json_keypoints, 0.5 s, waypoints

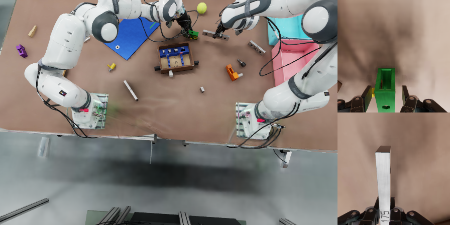R 504 -258 70, 5 27 -96, -98 21 1, 14. L 541 -98 32, -10 -48 -87, 98 -20 -1, 50. Camera -246 9 1035, 22 1 -98, 6 -100 0
{"right": {"points": [497.7, -289.8, 185.1, 520.7, -261.4, 69.5, 487.0, -254.0, 69.8]}, "left": {"points": [553.6, -40.5, 136.3, 575.7, -104.7, 31.3, 506.8, -90.9, 31.9]}}

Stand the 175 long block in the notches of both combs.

{"right": {"points": [497.6, -289.4, 185.2, 513.5, -259.4, 69.7, 494.0, -255.1, 69.8]}, "left": {"points": [551.3, -47.5, 145.3, 572.9, -114.2, 41.7, 503.6, -99.8, 42.1]}}
